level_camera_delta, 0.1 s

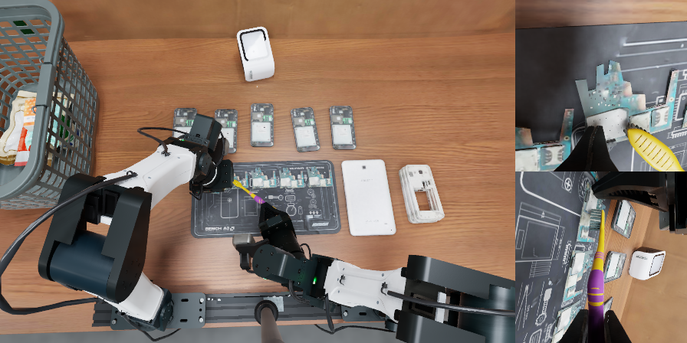R 21 710 150, -32 45 83, -23 -89 39, 11. L -85 764 223, 28 96 5, 96 -28 1, 0. Camera 783, 0 95 32, 100 0 0

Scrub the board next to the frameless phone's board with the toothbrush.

R509503490499501501489 L500503503500498500500
